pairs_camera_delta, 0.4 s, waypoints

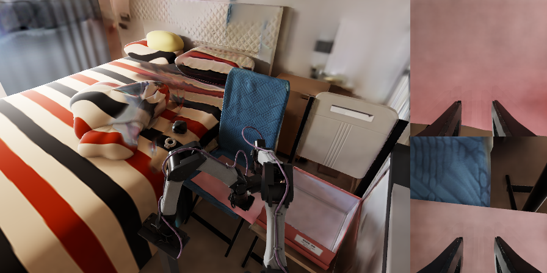R 295 204 1141, 22 53 82, 81 36 -45, 26. L 173 320 1006, 19 59 78, 81 35 -46, 25. Camera 911, 0 -80 -60

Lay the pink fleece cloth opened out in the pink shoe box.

R: position x=-15 y=+23 z=+13 rotation rx=-3.4 ry=+0.7 rz=+0.9 grip=+1 | L: position x=-13 y=+0 z=+21 rotation rx=-0.1 ry=+1.1 rz=+1.2 grip=+1
